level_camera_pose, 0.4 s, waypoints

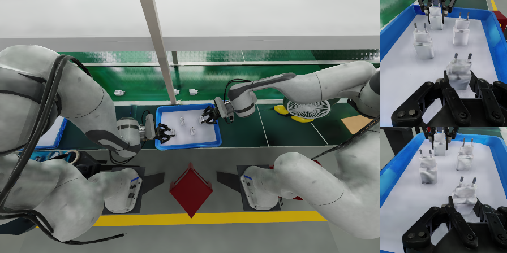R 85 690 316, -83 51 -20, -24 0 97, 39. L -115 689 217, 84 51 21, 24 0 -97, 39. Camera 723, 0 93 36, 100 0 0
R521672329417551480476500597039 L471672304584551521524500403039

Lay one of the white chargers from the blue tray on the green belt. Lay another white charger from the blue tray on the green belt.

R524659336421557479456471585000 L466661310580557519523500403000
